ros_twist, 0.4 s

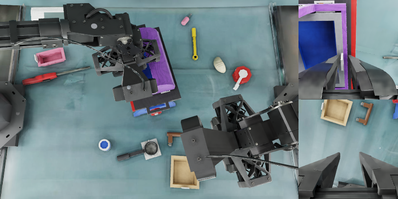R -106 -141 257, -4 16 -99, 97 25 0, 28. L 94 55 149, 0 2 -100, -27 96 2, 12. Camera -155 2 783, 26 0 -97, 1 -100 0

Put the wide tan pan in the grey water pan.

right_twist: {linear: {x: -0.085, y: 0.039, z: -0.105}, angular: {x: -0.12, y: -0.01, z: -0.22}}
right_gripper: {position: 0.021}
left_twist: {linear: {x: 0.000, y: -0.001, z: 0.065}, angular: {x: 0.00, y: 0.00, z: 0.00}}
left_gripper: {position: 0.013}
